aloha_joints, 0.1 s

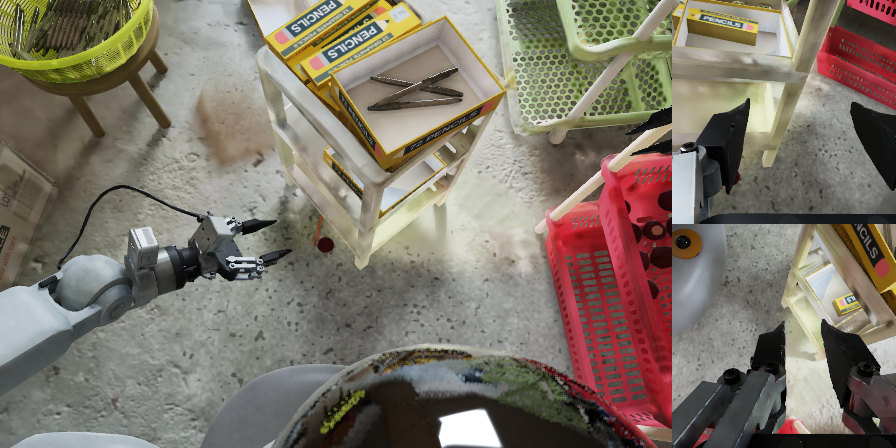R joints -80 -47 34 82 83 26 -82, 433 -280 699, -5 63 -78, 97 23 12, 22. L joints 78 -9 -6 -113 -62 -9 23, 363 162 399, 48 -78 -41, -79 -58 20, 63. Camera 115 38 1232, 32 3 -95, 11 -99 0
[1.360, -0.165, -0.097, -1.975, -1.086, -0.159, 0.405, 0.68, -1.398, -0.816, 0.593, 1.436, 1.442, 0.450, -1.440, 0.24]

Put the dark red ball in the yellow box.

[1.260, -0.367, -0.026, -1.820, -0.914, -0.096, 0.492, 0.69, -1.398, -0.816, 0.593, 1.436, 1.442, 0.450, -1.440, 0.24]
